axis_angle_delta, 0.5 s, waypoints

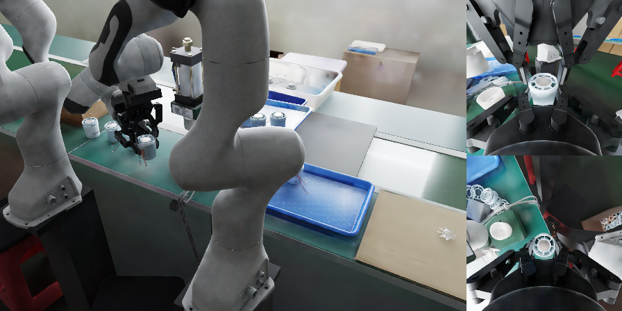R 212 123 147, -5 -11 -99, -90 43 0, 52. L 213 126 105, -39 -84 -37, -91 42 0, 51. Camera -515 -587 744, 72 40 -57, 48 -88 -1

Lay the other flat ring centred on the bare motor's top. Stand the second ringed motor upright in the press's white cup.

right position: -0.1 -0.5 2.4; rotation: -0.16 0.04 0.99 0.2; gripper: 6.4
left position: 0.1 0.0 0.0; rotation: 0.97 -0.13 0.22 0.1; gripper: 1.1
